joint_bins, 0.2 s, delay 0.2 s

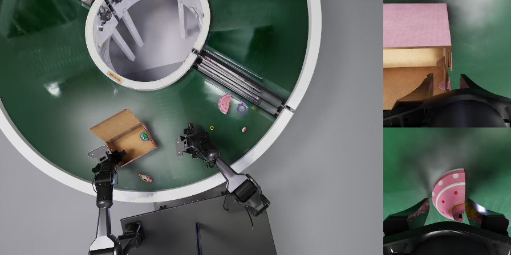R joints 29 121 -88 14 58 -64, 367 -72 28, 3 20 -98, -99 12 0, 63. L joints -5 99 -67 10 42 -26, 397 282 89, 46 17 -87, -26 97 5, 36. Camera 380 -85 1189, 4 -2 -100, -26 -97 1

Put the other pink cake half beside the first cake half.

127 115 139 126 125 148 193 128 128 128 128 128 128 108
